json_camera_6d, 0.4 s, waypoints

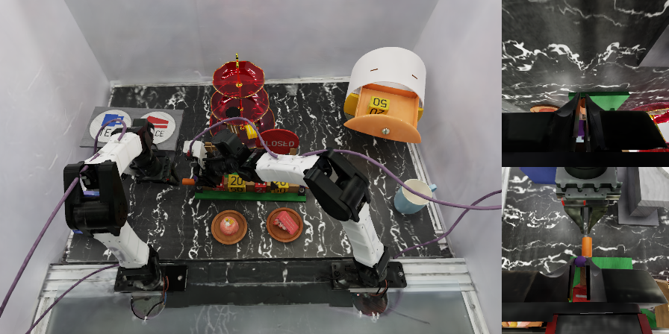R -165 38 977, -87 22 44, 4 -86 51, 17. L -246 45 1014, 11 49 87, 2 -87 49, 5. Camera 940, -2 -51 -86
{"right": {"position": [-0.165, 0.038, 0.977], "rotation": [-0.493, -0.456, -0.741, 0.038, -0.862, 0.505], "gripper": 0.017}, "left": {"position": [-0.246, 0.045, 1.014], "rotation": [-0.993, 0.035, 0.111, 0.024, -0.874, 0.486], "gripper": 0.005}}

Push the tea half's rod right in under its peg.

{"right": {"position": [-0.165, 0.039, 0.981], "rotation": [-0.500, -0.461, -0.733, 0.048, -0.860, 0.509], "gripper": 0.040}, "left": {"position": [-0.246, 0.045, 1.014], "rotation": [-0.993, 0.035, 0.111, 0.024, -0.873, 0.487], "gripper": 0.004}}
